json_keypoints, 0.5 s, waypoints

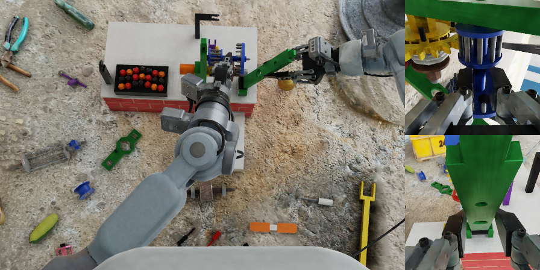R 518 -142 234, 5 92 -40, 100 -5 0, 30. L 524 -50 282, 84 -22 -50, 51 -1 86, 13. Camera 104 12 1201, 26 0 -97, -1 -100 0
{"right": {"points": [512.2, -251.8, 281.5, 492.6, -140.5, 234.0, 542.6, -142.9, 234.0]}, "left": {"points": [423.6, -23.4, 342.2, 532.6, -49.7, 296.4, 515.9, -49.3, 268.3]}}

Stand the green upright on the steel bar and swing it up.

{"right": {"points": [513.2, -232.2, 300.4, 507.9, -128.3, 239.7, 527.9, -129.2, 239.8]}, "left": {"points": [424.5, -21.9, 341.9, 530.7, -46.3, 290.7, 520.5, -46.2, 273.4]}}
